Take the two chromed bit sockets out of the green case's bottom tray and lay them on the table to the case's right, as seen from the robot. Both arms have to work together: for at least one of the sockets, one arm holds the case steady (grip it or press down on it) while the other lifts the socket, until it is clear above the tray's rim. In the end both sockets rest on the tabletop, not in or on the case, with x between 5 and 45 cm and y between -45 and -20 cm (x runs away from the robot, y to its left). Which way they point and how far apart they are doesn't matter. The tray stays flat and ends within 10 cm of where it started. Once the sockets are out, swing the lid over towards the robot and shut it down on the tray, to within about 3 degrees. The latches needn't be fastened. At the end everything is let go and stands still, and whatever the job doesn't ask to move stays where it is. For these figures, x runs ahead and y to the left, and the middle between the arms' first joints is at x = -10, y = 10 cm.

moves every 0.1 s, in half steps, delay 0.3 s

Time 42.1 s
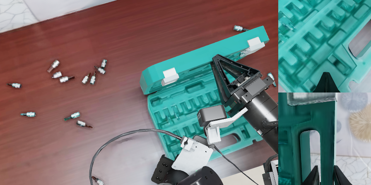C575 R533635302441506581497400504019 L526680263529576559590500456000

R503498495 L491524486490504506500
R503498495 L491524486490504506500
R503498495 L491524486490504506500
R503498497 L491524486490502506500
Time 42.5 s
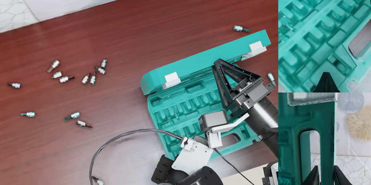C575 R533635301441503581497400502019 L526680263529576559590500456000

R503498497 L491524486490502506500
L491524486490504506500
L491524486490504506500
L491524486490504506500
